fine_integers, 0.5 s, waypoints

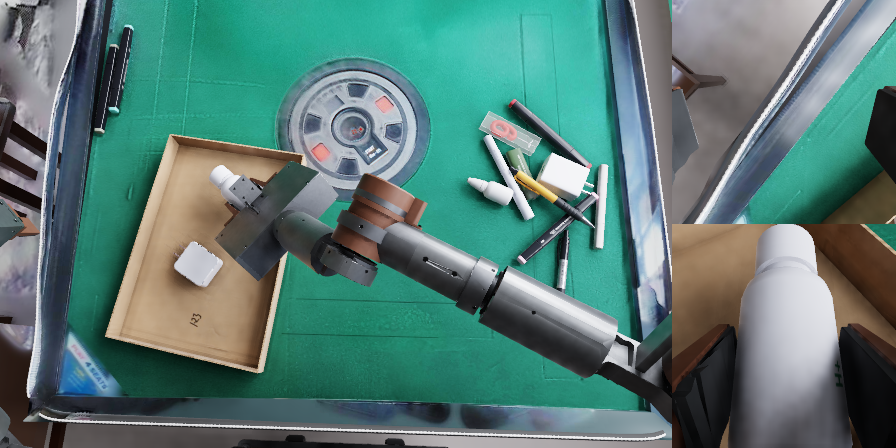R 543 139 51, 45 53 -72, 76 -65 -1, 40. L 460 451 92, 26 1 -96, 63 -76 17, 72. Camera 337 -16 758, 24 4 -97, 3 -100 -3
54297,13881,5137,-24130,-11046,-9620,3981,45965,45085,9208,28399,10591,3866,7200

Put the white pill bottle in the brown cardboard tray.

54301,13932,4276,-24082,-11105,-9651,0,45844,45084,8987,28402,10585,3869,7200
